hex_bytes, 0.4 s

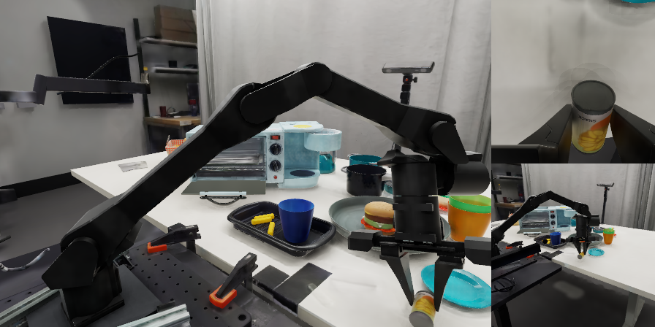R 241 294 331, -2 93 -37, 77 -22 -60, 23. Camera 332, -1 26 97, 100 3 0

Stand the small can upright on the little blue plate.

7AE82D7247CD9188DFCF0
